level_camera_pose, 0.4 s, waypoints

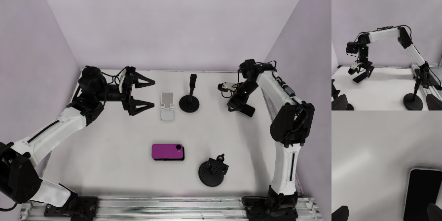R 348 781 563, -17 98 7, 49 2 87, 94. L -43 512 405, 100 0 1, 1 -2 -100, 94. Camera 888, 1 84 55, 100 -1 0
R587695391483598507549502587094 L489628351600500501501498400094

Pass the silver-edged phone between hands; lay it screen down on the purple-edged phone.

R610700399486599509556501583094
